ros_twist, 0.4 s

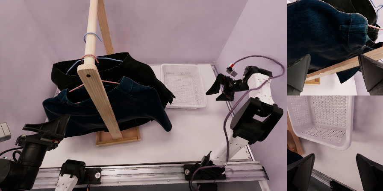R 355 -397 164, 42 49 -77, -9 -82 -57, 79. L 121 271 380, 100 -6 -1, -3 -63 78, 91. Camera -104 -3 853, 56 -2 -83, -3 -100 0

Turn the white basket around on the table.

right_twist: {linear: {x: 0.032, y: -0.014, z: -0.031}, angular: {x: 0.04, y: 0.11, z: 0.08}}
right_gripper: {position: 0.078}
left_twist: {linear: {x: 0.000, y: 0.000, z: 0.000}, angular: {x: 0.00, y: 0.00, z: 0.00}}
left_gripper: {position: 0.091}
